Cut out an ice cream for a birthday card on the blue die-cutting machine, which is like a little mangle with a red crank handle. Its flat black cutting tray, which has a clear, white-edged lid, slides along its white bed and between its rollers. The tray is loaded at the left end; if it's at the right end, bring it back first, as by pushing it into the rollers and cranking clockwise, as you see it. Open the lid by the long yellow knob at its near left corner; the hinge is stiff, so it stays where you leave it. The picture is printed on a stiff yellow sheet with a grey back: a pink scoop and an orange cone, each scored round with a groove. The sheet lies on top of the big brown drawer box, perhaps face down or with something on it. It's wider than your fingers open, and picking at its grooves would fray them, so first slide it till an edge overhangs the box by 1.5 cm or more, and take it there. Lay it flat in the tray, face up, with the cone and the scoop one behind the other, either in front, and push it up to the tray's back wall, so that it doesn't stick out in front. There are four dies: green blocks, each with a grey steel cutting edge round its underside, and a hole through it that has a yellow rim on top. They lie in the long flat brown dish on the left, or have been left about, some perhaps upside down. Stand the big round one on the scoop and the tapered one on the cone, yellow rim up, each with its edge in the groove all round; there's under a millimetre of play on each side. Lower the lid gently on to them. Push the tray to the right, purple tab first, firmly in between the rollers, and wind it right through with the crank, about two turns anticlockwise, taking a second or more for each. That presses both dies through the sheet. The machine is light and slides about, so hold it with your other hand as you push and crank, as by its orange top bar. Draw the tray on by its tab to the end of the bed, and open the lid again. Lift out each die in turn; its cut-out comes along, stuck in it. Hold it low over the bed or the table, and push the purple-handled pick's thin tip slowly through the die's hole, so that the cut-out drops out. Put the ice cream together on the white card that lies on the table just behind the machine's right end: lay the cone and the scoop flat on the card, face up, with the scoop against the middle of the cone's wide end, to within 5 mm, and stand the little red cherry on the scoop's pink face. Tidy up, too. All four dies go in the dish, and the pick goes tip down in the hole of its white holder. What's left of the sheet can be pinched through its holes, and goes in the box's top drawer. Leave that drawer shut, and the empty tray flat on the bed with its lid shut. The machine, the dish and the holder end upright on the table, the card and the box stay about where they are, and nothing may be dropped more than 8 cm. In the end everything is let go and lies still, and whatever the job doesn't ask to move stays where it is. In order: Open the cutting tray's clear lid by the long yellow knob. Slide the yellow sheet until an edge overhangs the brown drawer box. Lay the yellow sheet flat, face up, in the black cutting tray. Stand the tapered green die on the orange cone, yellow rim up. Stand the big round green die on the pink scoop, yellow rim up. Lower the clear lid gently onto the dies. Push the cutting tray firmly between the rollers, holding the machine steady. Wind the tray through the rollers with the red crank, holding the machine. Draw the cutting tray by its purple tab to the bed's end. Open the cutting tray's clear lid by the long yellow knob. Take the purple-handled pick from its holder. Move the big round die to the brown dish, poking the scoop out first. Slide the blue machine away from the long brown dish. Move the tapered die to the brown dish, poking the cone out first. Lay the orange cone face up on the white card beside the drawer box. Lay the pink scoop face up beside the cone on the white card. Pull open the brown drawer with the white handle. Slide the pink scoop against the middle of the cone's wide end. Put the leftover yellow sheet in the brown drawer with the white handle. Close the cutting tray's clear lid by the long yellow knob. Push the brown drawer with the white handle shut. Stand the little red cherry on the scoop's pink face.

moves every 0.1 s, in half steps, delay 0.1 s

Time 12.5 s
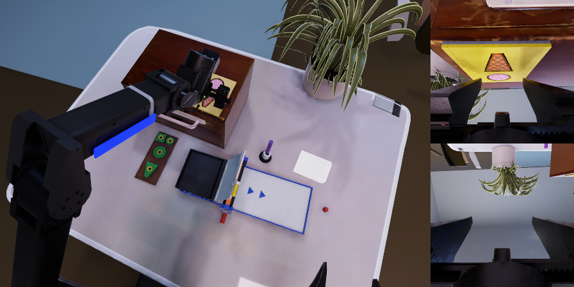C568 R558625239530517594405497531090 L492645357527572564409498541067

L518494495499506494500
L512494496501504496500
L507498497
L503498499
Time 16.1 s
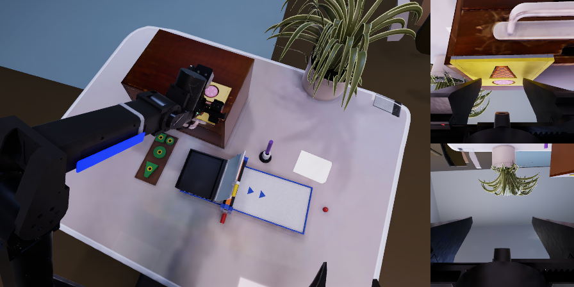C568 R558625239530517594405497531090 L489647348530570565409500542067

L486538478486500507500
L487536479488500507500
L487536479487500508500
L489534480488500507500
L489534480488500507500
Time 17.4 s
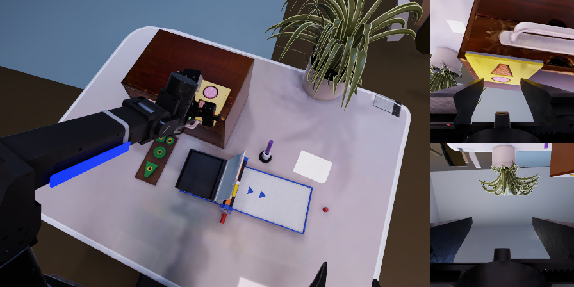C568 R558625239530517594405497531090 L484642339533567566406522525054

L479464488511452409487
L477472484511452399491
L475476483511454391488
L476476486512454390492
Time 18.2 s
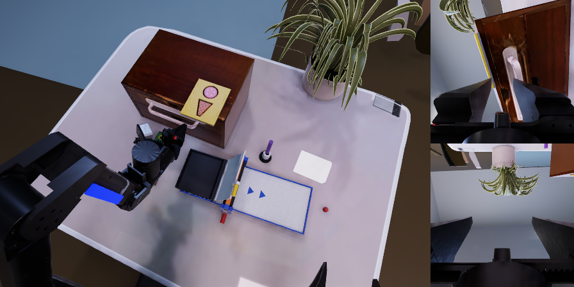C568 R558625239530517594405497531090 L473653327543527586473595484034

L498464511514492466500
L499474509510494478500
L501478513511496488500
L503478517509498494500
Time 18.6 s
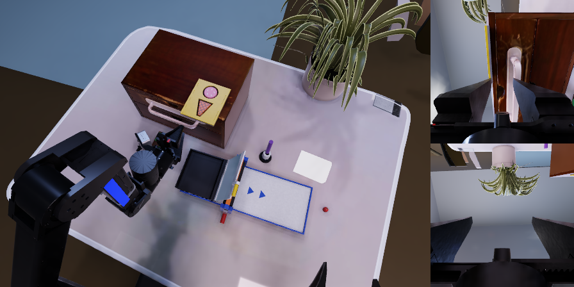C568 R558625239530517594405497531090 L473653328544516589494599485034

L506478526508498496500
L511480534507498497500
L509482523507498497500
L499486512507498497500
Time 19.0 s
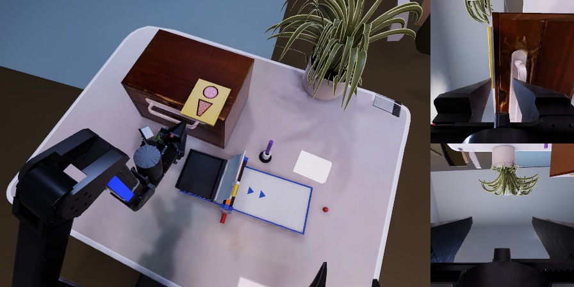C568 R558625239530517594405497531090 L475652331544515589495599486034

L497486505507498497500
L498480506507500497500
L498478506507500497500
L498478506507498497500
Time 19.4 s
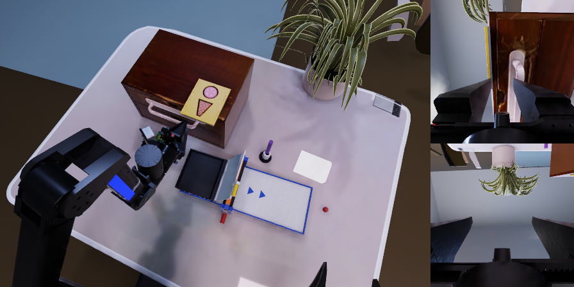C568 R558625239530517594405497531090 L475653332543516589494599485034

L499480504507498497500
L501486503506500499500
L499492502
L500496500
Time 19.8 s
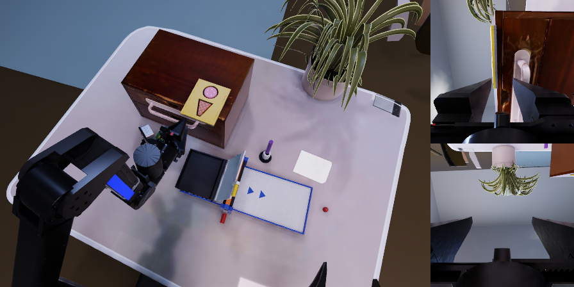C568 R558625239530517594405497531090 L475651332544513589495599488034

hold
hold
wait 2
L508498513501496498500
L516498526501490498500
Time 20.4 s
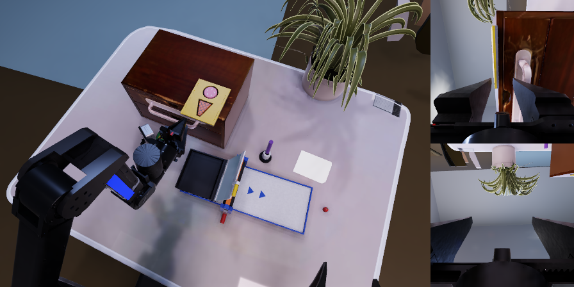C568 R558625239530517594405497531090 L475650333543512589495599489034

L516504530500492500500
L514514526496496502500
L508514520
L505512513
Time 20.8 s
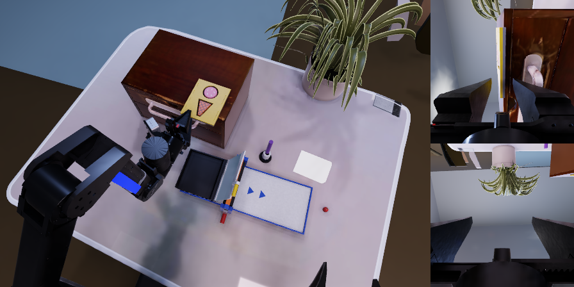C568 R558625239530517594405497531090 L478648338540509591497600491034

L502514508
L499512504
L499512502
L499510502
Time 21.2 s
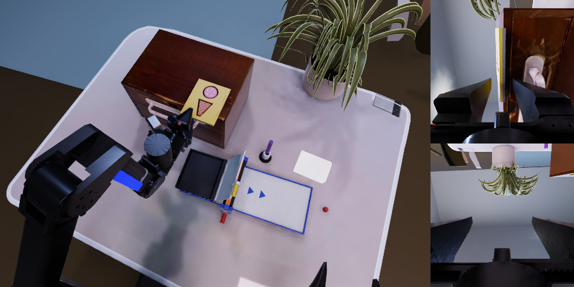C568 R558625239530517594405497531090 L479649340540510591496599491034

L499510502497500501465
L497510501497500501465
L498508499497500501480
L499514497494500501492
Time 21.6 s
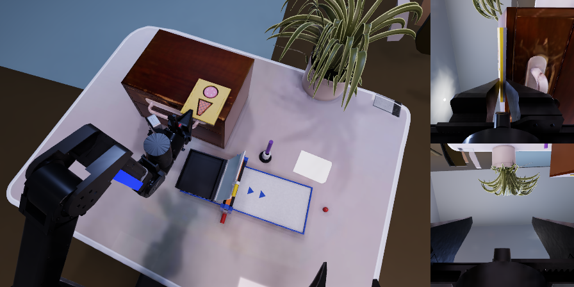C568 R558625239530517594405497531090 L479648340540509591497600492008

L498516499493500503492
L498514499494500501492
L499514497
L498512499
L499512497
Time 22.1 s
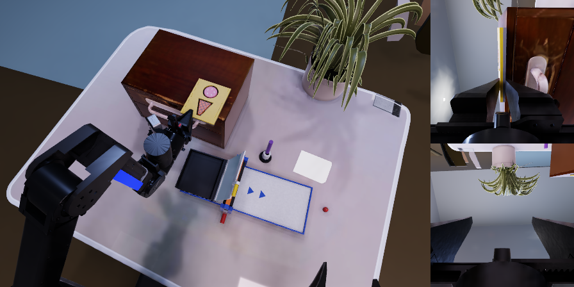C568 R558625239530517594405497531090 L479648340540509591498600492008

L498512499
L498512499
L498510499
L498510499
L498510499
L498510499
L498510499
L495494487
L488476475
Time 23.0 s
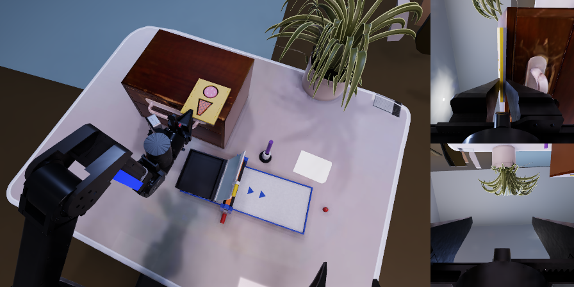C568 R558625239530517594405497531090 L479647340540510591497600491008

L487466452493498503492
L488462439490498500492
L497470459494498498493
L499474456492498497493
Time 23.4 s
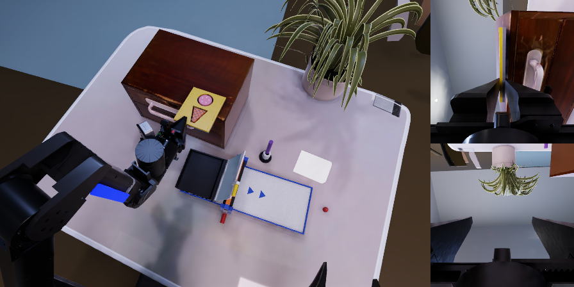C568 R558625239530517594405497531090 L475644331538517591495598483008

L498474438488496497493
L500472425485496497493
L503480456492498497493
L502484455491498496493
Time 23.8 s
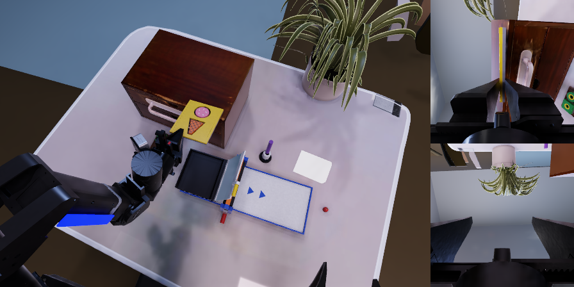C568 R558625239530517594405497531090 L474641320535526590495596474008

L500482440488496497493
L501484428485496497493
L501492438486496495493
L505474457497492486493
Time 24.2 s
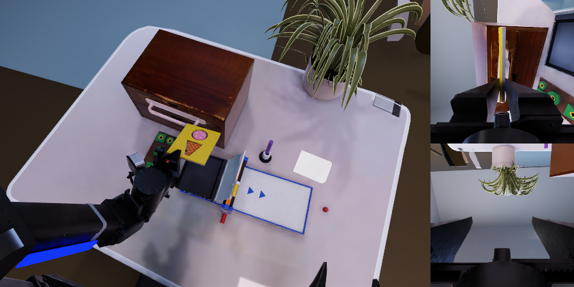C568 R558625239530517594405497531090 L472646306532543584489590458008

L509492472504492483493
L511510483506492485493
L515506496510494482493
L522504503512494479493
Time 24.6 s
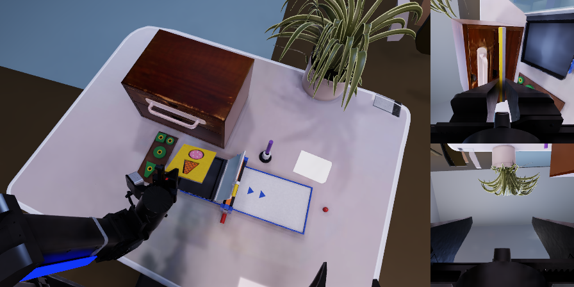C568 R558625239530517594405497531090 L470656297528553580488585448008

L524510507512494479493
L524514507512494479493
L526486515516496480493
L527478521517496478493
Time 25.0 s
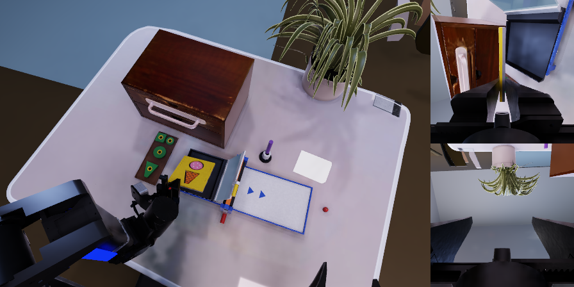C568 R558625239530517594405497531090 L469668293526556578489582444008

L526482522517496478493
L524486519515498481493
L525474520518498481493
L527468521518498481493
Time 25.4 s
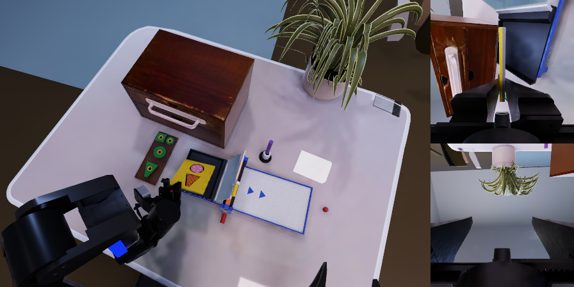C568 R558625239530517594405497531090 L469674293526557578490582444008

L526470522518498481493
L523470523517498482493
L523468523517498482493
L521464522517498482493
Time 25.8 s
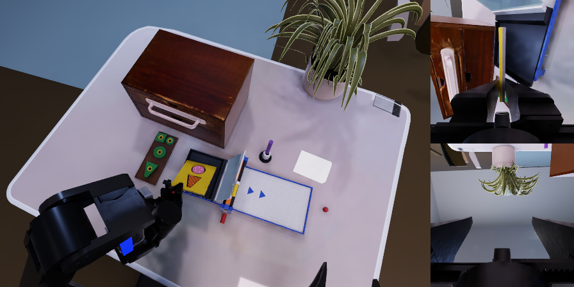C568 R558625239530517594405497531090 L470677293527556578491583444008

L521466522517498482493
L521470522516496484493
L519470522516496484493
L518468520515498486493
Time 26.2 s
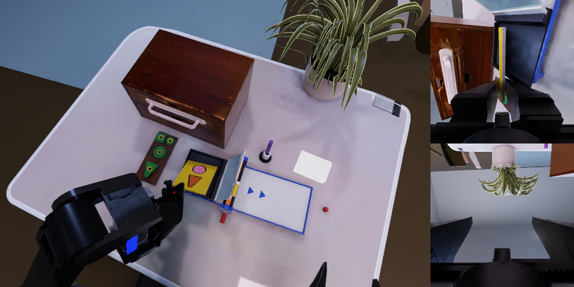C568 R558625239530517594405497531090 L471678293527554579492583446007

L518464517515498486493
L518464517513498487493
L518464517513498487493
L518464517513498487493
L516466516512498486493
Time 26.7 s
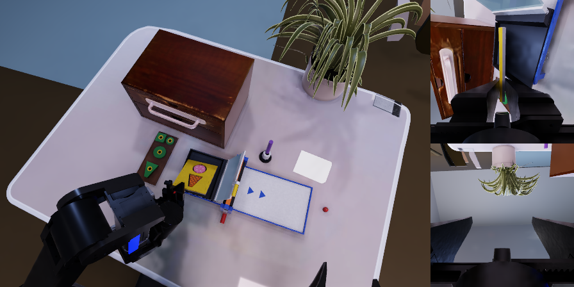C568 R558625239530517594405497531090 L471678294527554580493584446008

L513470513511500488493
L510480510507500493493
L507488505
L503494502
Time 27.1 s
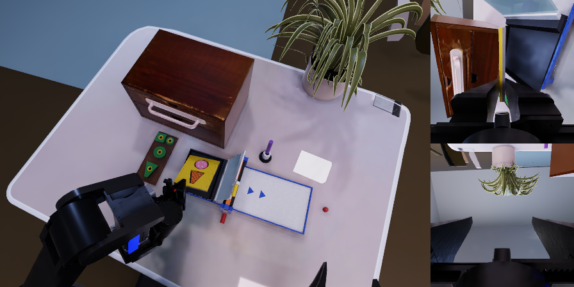C568 R558625239530517594405497531090 L472674295529549582497587450008

hold
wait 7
L504504501
L506506502
L505514503
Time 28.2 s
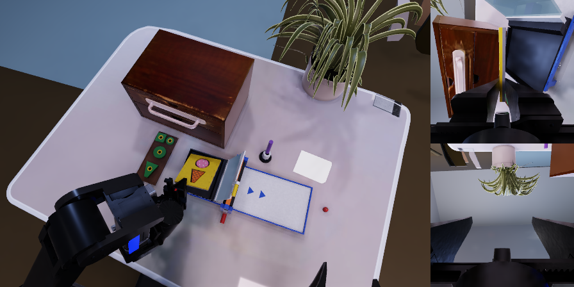C568 R558625239530517594405497531090 L474674296529547583498587451008

L501520506
L500522507
L500520507
L493516507499504502493
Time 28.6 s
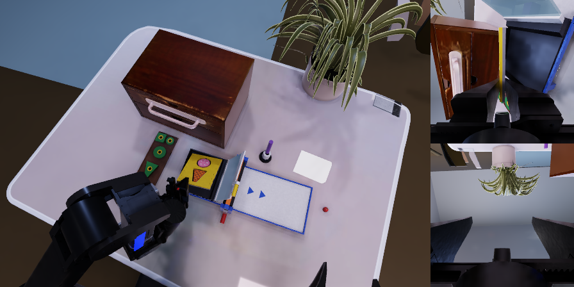C568 R558625239530517594405497531090 L474677297529548583498587451008

L490514508
L494514508502508508493
L498514506504510515493
L506514502506512516493
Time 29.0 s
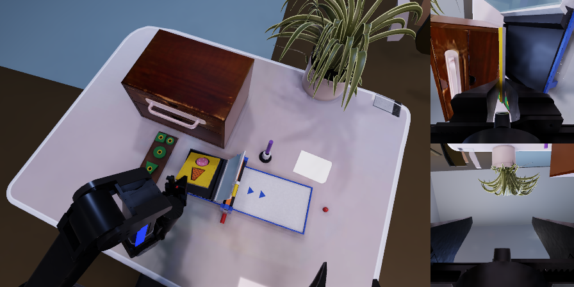C568 R558625239530517594405497531090 L473679299529548583492588452008

L508514503504510515493
L505512496500506510514
L500510490495504507509
L496526485477504509510
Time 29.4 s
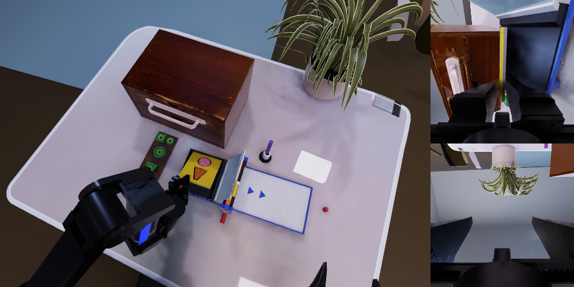C568 R558625239530517594405497531090 L474680299530547583486588455013

L493538486461502515500
L494550484458502515506
L489558480460500516500
L490552479465500512505
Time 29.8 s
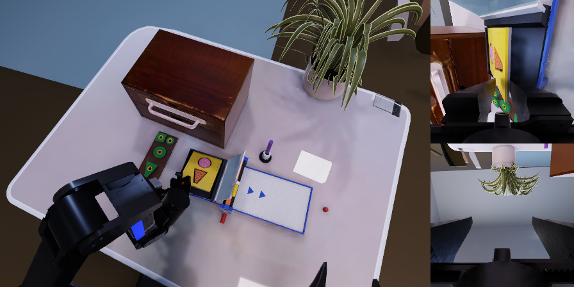C568 R558625239530517594405497531090 L474686297526566571478576438023

L491542484472500510500
L491526482481500506500
L489514480488500504500
L489508478494500501500
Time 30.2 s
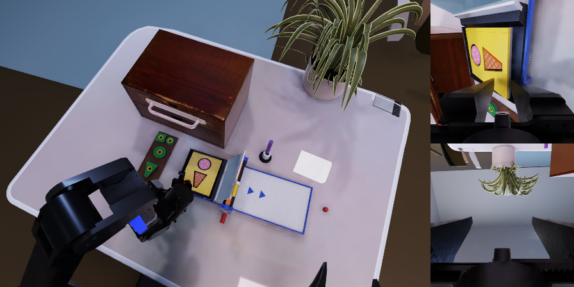C568 R558625239530517594405497531090 L472690295523574563475567430026

L492510476
L495508479
L492510483
L491508489
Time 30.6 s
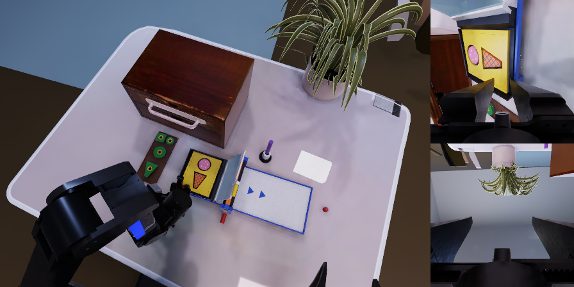C568 R558625239530517594405497531090 L472690292524574563475567430026

L493508493
L493508495
L495506497
L493508495
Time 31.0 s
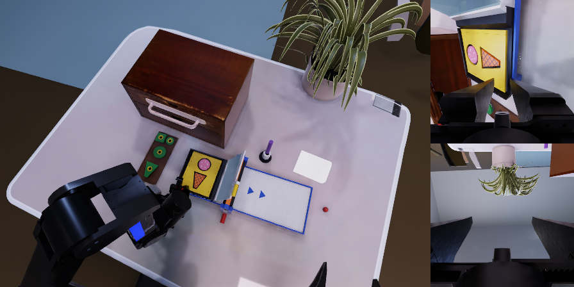C568 R558625239530517594405497531090 L471691291524574563475567430026

L493508495
L495508497
L497504498
L497502498
hold
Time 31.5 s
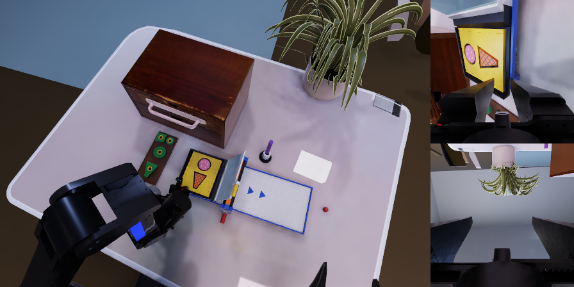C568 R558625239530517594405497531090 L471691291523575562475566429026

hold
hold
L495484489
L491470477
L491470482
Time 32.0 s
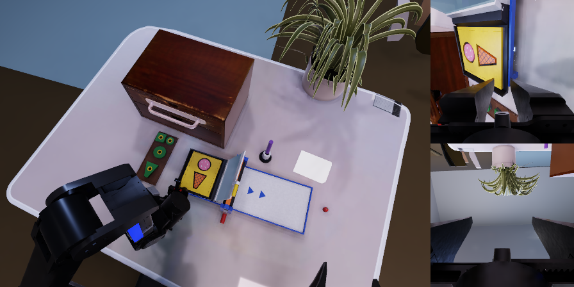C568 R558625239530517594405497531090 L470690289523575562475566429026

L492478490
L487488498494500498500
L485490504489502498500
L456498528466510494514
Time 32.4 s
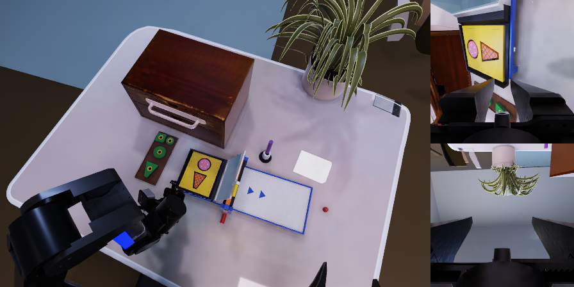C568 R558625239530517594405497531090 L467686288523576560476564427026

L429506551448516491514
L410510562435520489521
L412514551427526489514
L415510544425530485520
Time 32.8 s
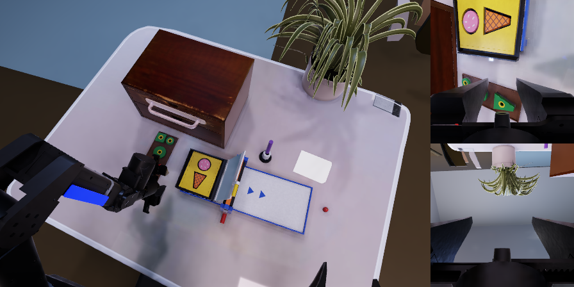C568 R558625239530517594405497531090 L454686301530589534476542412048

L412510537425528485513
L434510515439522487512
L457506500453518490507
L482508490470512491505
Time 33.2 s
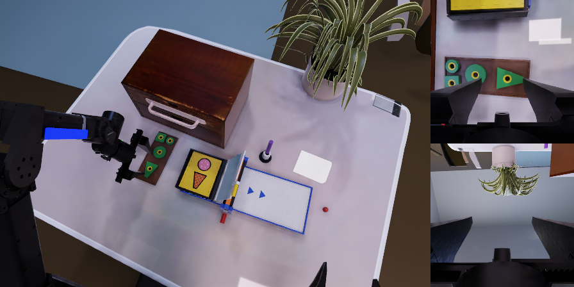C568 R558625239530517594405497531090 L438688312538592494467508406068

L493510493483508493500
L499520494492504494500
L501528498
L503520499
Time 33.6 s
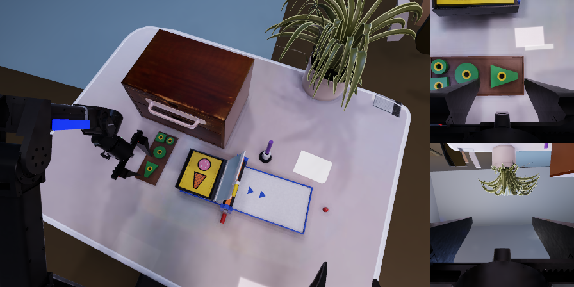C568 R558625239530517594405497531090 L436691311540590483462499407071

L505508503
L505498503
L506498502
L504500501
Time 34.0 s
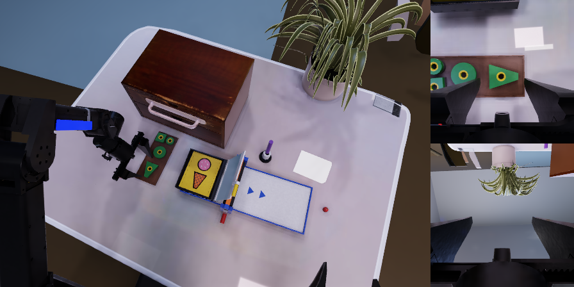C568 R558625239530517594405497531090 L436693310540590482462499407071

L504498501
hold
hold
hold
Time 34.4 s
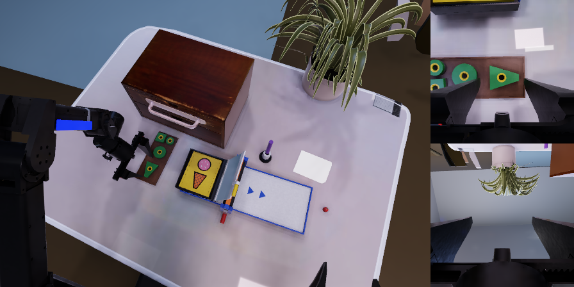C568 R558625239530517594405497531090 L436693311541590482462499407071

hold
L496514499499498502500
L492528497501496503500
L494534498
L496532502
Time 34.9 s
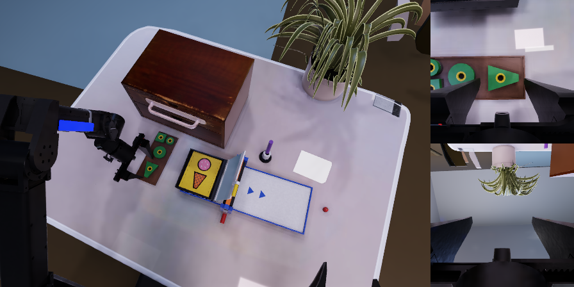C568 R558625239530517594405497531090 L436697310541590483463499407071

L498524503
L498516503
L499508504
L499506502
